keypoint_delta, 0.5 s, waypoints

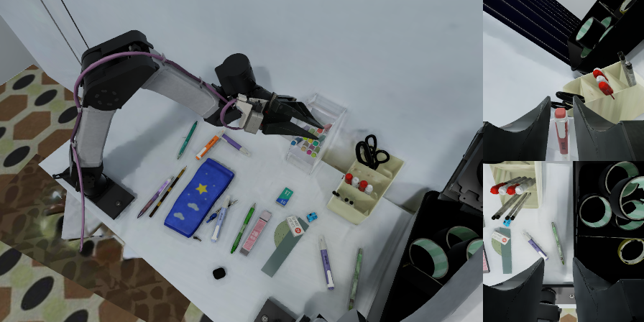R 320 400 164, 29 87 39, 82 -2 -57, 30. L 153 500 354, 68 -12 -72, -36 80 -48, 22. Camera 717, 0 87 49, 100 0 0

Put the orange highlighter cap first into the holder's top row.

R500500500496500502503500498 L426486451534497530538502559
